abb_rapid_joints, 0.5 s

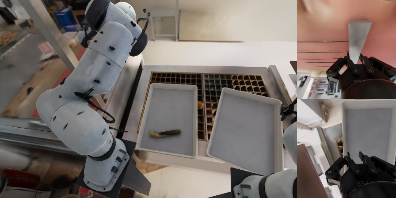R joints -61 58 30 -111 -56 141 17, 458 -547 197, -17 2 -98, 16 99 0, 42. L joints -21 65 56 -99 -32 142 -68, 562 707 377, -14 48 -87, -96 -27 1, 41. Camera -118 -8 1012, 55 28 -79, 29 -95 -13
T_ROB_R: MoveAbsJ [-61.1,58.4,30.4,-110.8,-56.5,141.3,17.1], vmax, fine, tool0;
T_ROB_R: g_MoveTo 41.7;
T_ROB_L: MoveAbsJ [-20.6,64.7,56.4,-99.1,-31.7,142.2,-68.4], vmax, fine, tool0;
T_ROB_L: g_MoveTo 41.2;

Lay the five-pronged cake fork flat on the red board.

T_ROB_R: g_MoveTo 41.6;
T_ROB_L: MoveAbsJ [-20.2,64.8,56.3,-98.7,-31.5,142.4,-68.5], vmax, fine, tool0;
T_ROB_L: g_MoveTo 0.7;
